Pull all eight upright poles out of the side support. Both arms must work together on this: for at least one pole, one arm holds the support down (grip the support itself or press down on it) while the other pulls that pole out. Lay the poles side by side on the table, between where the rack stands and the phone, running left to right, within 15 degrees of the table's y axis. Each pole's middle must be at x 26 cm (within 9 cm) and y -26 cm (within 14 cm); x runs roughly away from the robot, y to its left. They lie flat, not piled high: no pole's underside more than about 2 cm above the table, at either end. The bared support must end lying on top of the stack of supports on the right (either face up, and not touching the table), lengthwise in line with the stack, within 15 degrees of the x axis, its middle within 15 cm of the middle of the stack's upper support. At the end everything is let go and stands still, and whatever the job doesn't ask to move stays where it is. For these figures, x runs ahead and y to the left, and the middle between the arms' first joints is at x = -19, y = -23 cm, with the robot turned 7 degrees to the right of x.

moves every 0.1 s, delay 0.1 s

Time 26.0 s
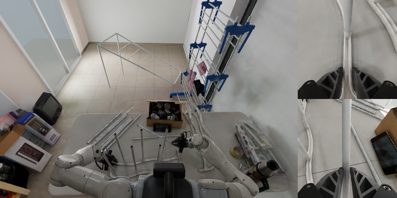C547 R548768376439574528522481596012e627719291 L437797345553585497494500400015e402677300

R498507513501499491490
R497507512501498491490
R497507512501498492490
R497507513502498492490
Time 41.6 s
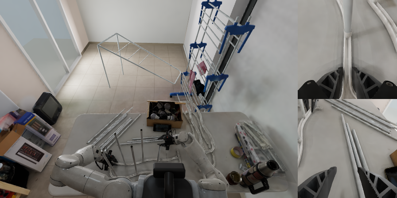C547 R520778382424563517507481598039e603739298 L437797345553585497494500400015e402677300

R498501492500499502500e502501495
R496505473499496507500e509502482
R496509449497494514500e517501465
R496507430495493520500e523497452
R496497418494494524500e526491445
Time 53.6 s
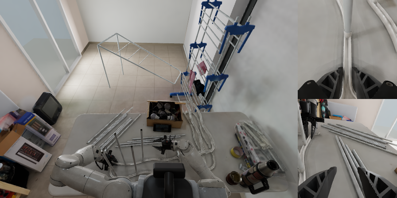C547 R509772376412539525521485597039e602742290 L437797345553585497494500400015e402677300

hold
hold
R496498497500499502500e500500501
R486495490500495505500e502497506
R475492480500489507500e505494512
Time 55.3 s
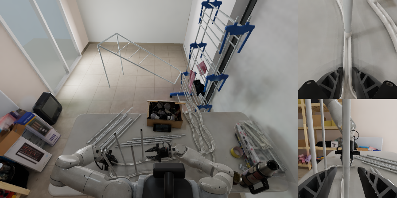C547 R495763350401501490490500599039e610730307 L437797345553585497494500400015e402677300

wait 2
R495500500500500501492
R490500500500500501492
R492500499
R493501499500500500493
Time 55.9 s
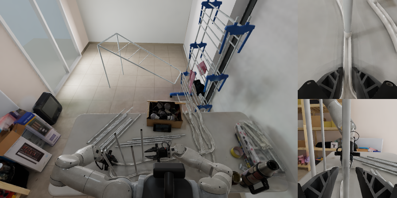C547 R493763350401499490490500599032e609731307 L437797345553585497494500400015e402677300

R491501500500500499494
R490501499
R492500499
R492500499
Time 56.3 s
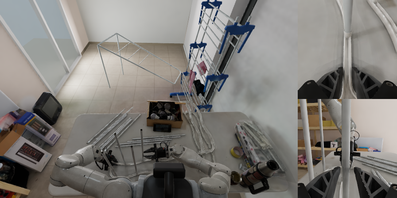C547 R489763350400500490490500600027e608731308 L437797345553585497494500400015e402677300

R494500499
R496500500
R498500500500500500473
R499500500500500500473
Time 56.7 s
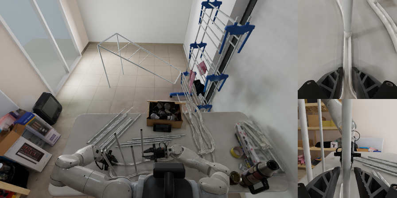C547 R488763350400500490490500600012e607732308 L437797345553585497494500400015e402677300

R500500500500500500488
R500500500500500500489
R500499500500500500489
R500497500500500500489
R500493500
R500490500
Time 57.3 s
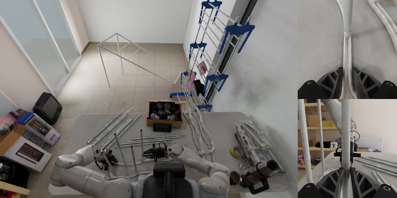C547 R488762350400500490490500600011e607731308 L437797345553585497494500400015e402677300

R500487500
R500485500
R500490501
R500496501
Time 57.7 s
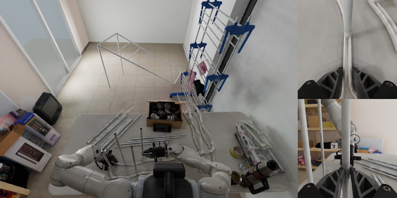C547 R488757349401500490490500599011e609730308 L437797345553585497494500400015e402677300

hold
hold
R504498505501501494490
R508497510503502488490
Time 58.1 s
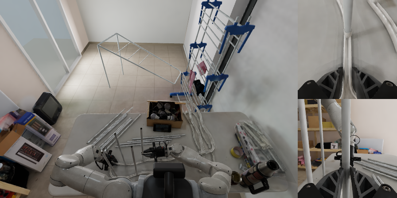C547 R488758350401504491491501600011e610729309 L437797345553585497494500400015e402677300

R510496512504503486490
R509496511504503486490
R509498510504502487490
R509500511504502487490
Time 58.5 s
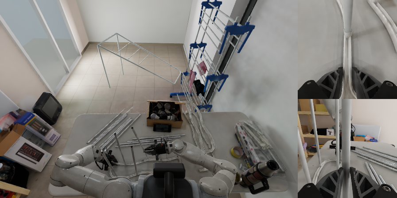C547 R492758355403525496495496600012e614723311 L437797345553585497494500400015e402677300

R509502511503502487490
R508502510503502488490
R508505510503502488490
R508506509503501488490
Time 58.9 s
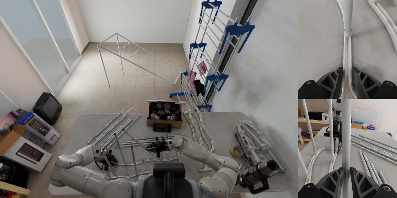C547 R496760360410543500497493600012e616719313 L437797345553585497494500400015e402677300

R508505509503501489490
R508505509503502489490
R507506509504502489490
R506506508504501489490
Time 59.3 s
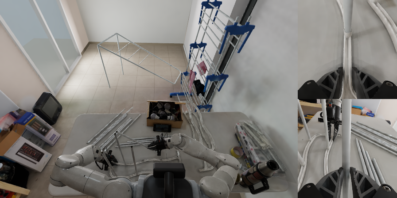C547 R500763364419558506499488599012e616716317 L437797345553585497494500400015e402677300

R506507508503501489490
R506507508503501490490
R506507508503502490490
R506508508502502490490
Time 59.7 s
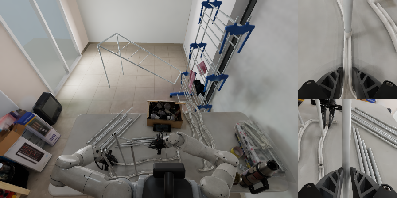C547 R503767368429570511499484599012e614713320 L437797345553585497494500400015e402677300

R506508508502501490490
R507508508503501490490
R507508508503501490490
R506509508503501490490
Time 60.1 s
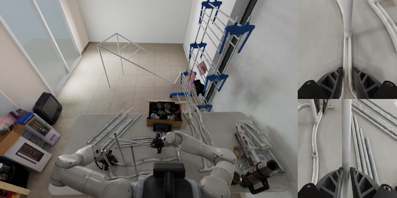C547 R506770371441579515499480598012e612712324 L437797345553585497494500400015e402677300

R506509508502501490490
R507510508502501491490
R507510508503502491490
R507510507502502490490
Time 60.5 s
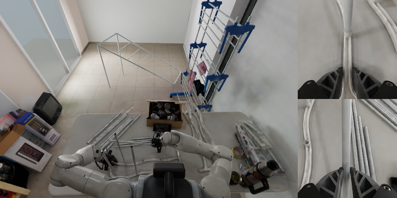C547 R509775375453586520498476597012e608710327 L437797345553585497494500400015e402677300

R506509507502501491490
R507510509503501491490
R507511508502501490490
R506510507502501491490e488490512
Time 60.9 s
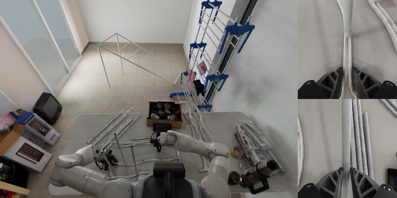C547 R512779378466591524496473596012e604708331 L437797345553585497494500400015e402677300

R507510507503501491490e489490511
R508511508503501490490
R506511507502501491490
R506511507502501492490
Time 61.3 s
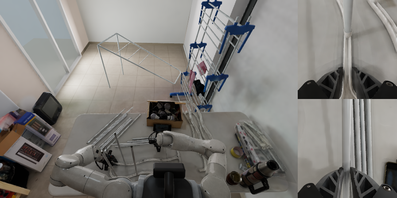C547 R515783381478593528494470595012e599706335 L437797345553585497494500400015e402677300

R507512507502501492490
R506512506502501491490
R506512506502501491490
R507510508503501491490
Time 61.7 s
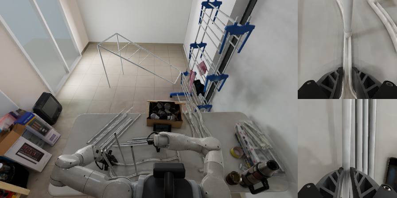C547 R517788383490594531492468594012e593703339 L437797345553585497494500400015e402677300

R507508507503501493490
R505505506502500495490
R503509503
R501512502
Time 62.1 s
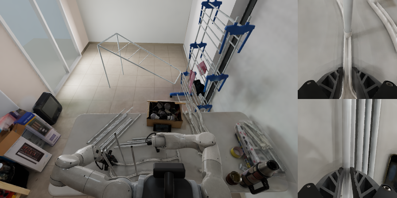C547 R519791385497594534491466594012e587698342 L437797345553585497494500400015e402677300

R501512499
R500510498e494496503
R499506499500499500514e494491504
R501500502501499499508
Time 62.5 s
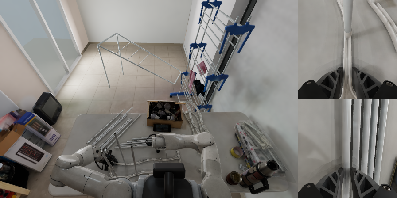C547 R518795385496594533491466594014e586698342 L437797345553585497494500400015e402677300

R501500502
hold
R500495498e498488503
R500489496e499483504
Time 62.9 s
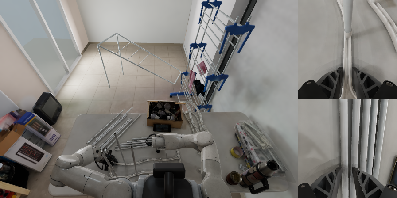C547 R519795384497594533491467594020e587696342 L437797345553585497494500400015e402677300

R497486496500499508520
R495488494499499516520
R497488493498500519511
R494489491497499519500e531493488
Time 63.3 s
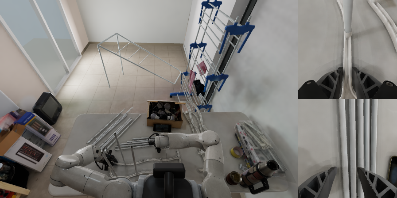C547 R517789382478592532496467594039e595692340 L437797345553585497494500400015e402677300

R495489491497499519500e528495487
R497488493498499518500
R497489492498500518500
R495490491498500518500
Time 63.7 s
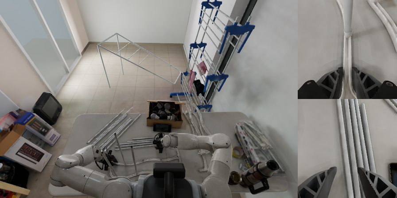C547 R515784379453584528504471596039e607692335 L437797345553585497494500400015e402677300

R495489491497499519500
R496489491497499519500
R500495495499500510500
R501501497
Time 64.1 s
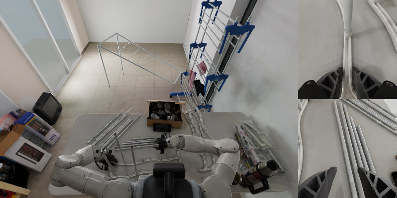C547 R513780377435572524509476597039e614694329 L437797345553585497494500400015e402677300

R498500498
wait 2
R495501496500499502500e500502500
R485501485500497506500e500507498
R473500469501496512500e501513495
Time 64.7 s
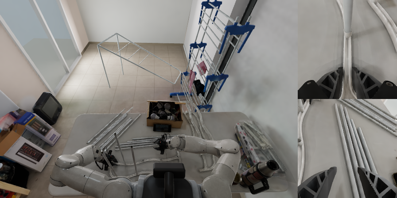C547 R510780374431569523508475597039e615696328 L437797345553585497494500400015e402677300

R463496454500495518500e501518493
R459491441498494521500e502522490
R459482435497495525500e502524488
R462472433495497528500e502525486
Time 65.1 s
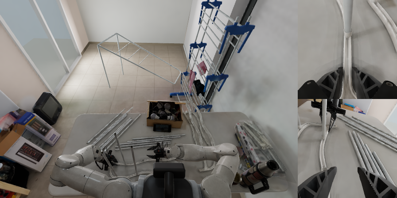C547 R494774352411543517509478597039e615704325 L437797345553585497494500400015e402677300

R469466437493499528500e502524485
R477462444492501526500e501521486
R486464455491502522500e502517487
R493470467492501517500e502513489
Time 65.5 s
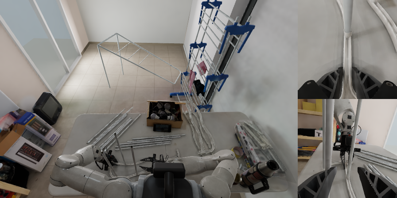C547 R484758330402508515515494599039e616712320 L437797345553585497494500400015e402677300

R497482481495501510500e501507493
R499494493498501504500e500503497
R500500498
hold
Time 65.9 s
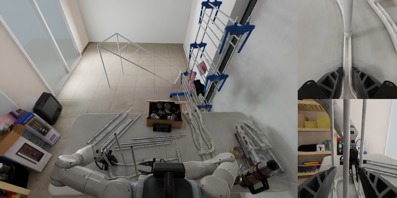C547 R483753325401500516516500599039e616714318 L437797345553585497494500400015e402677300

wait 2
R495501501500500500493
R491501503500500500493
R493500503500500499495
R493500502500500499493
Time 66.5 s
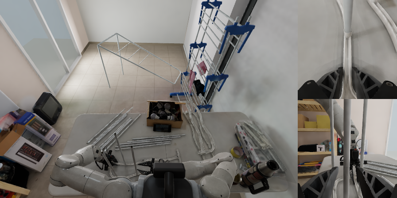C547 R481753325401500516516500599032e614715319 L437797345553585497494500400015e402677300

R492499502500500500493
R491499503
R493500503
R493500502
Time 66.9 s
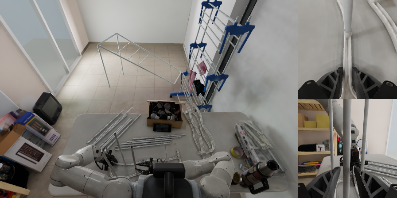C547 R478753326401500516516500599026e612716320 L437797345553585497494500400015e402677300

R495501502
R497500502
R499500502500500500474
R500500501500500500473
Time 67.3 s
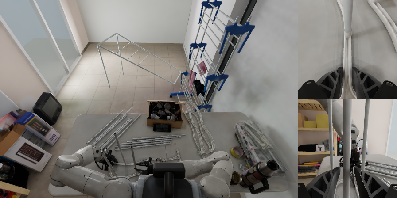C547 R476753326401500516516500599012e610717321 L437797345553585497494500400015e402677300

R500500500500500500488
R500500501500500500489
R500498501500500500489
R500496500
R500492500
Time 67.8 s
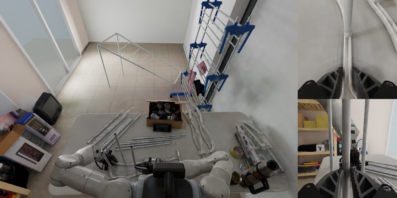C547 R476753326401500516516500599012e611717321 L437797345553585497494500400015e402677300

R500489501
R500486501
R501485500
R501490500
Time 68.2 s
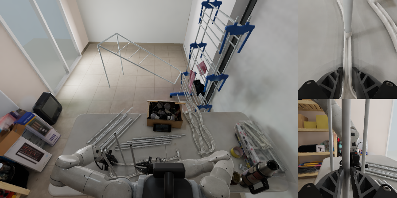C547 R476748326401500516516500599012e611715321 L437797345553585497494500400015e402677300

R500496501
hold
hold
R504499506499501497490
R507499511499501494490
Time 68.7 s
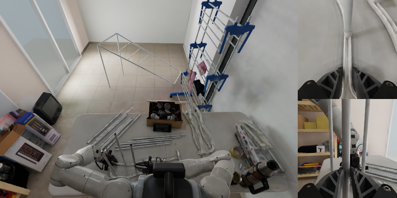C547 R477748327401502517517501599012e613713321 L437797345553585497494500400015e402677300

R508496512499501494490
R508496512499501494490
R508496512499501494490
R508497512499501494490
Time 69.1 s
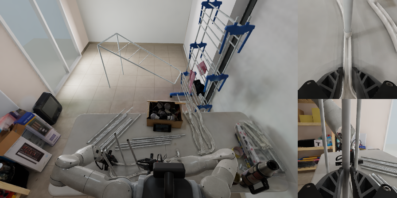C547 R480747332402512518518501598012e616709322 L437797345553585497494500400015e402677300

R508498512499501494490
R508499512499501493490
R508499512499501493490
R508499512500500494490
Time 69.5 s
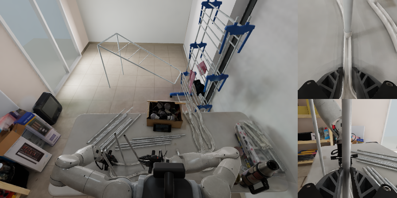C547 R483748337405523519520501598012e618704322 L437797345553585497494500400015e402677300

R508500512500500494490
R508501513500501493490
R508501512500501493490
R508501512499501493490
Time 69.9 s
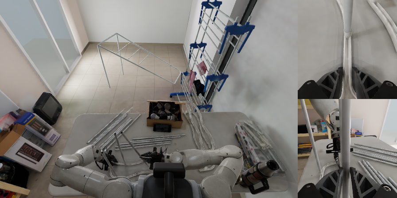C547 R486749342408533520521500598012e619699323 L437797345553585497494500400015e402677300

R508502512499501493490
R507502512500500493490
R507504512501500492490
R507504513501501491490
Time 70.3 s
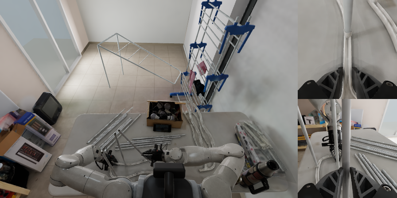C547 R490751347412543520522498598012e619696324 L437797345553585497494500400015e402677300

R506504512500501491490
R506504513501500492490
R506506513502500492490
R506507512501500491490
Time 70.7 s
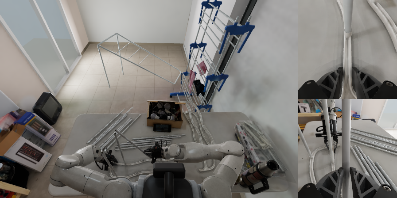C547 R492754351419554521522494597012e618693326 L437797345553585497494500400015e402677300

R506506511501500491490
R506506512501500491490
R505507511501500491490
R505507511502500491490
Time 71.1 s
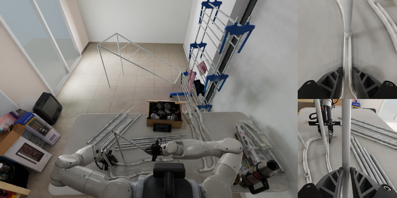C547 R495757356427565522521490597012e615690329 L437797345553585497494500400015e402677300

R505507511502500492490
R505508511501500492490
R506510510501499491490
R506510510501499491490
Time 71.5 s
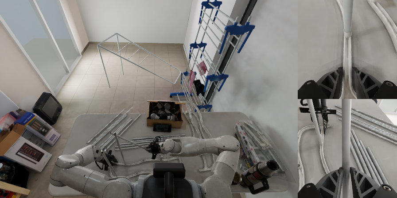C547 R497761360436573523519485597012e611688333 L437797345553585497494500400015e402677300

R506509510501500491490
R505509510501500492490
R505510510502499492490
R506511510502499491490
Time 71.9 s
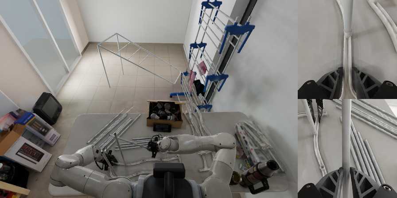C547 R499765364445580525516481597012e606686336 L437797345553585497494500400015e402677300

R505510509501500491490
R505510509501500492490
R505510509502499492490
R506511509502499492490
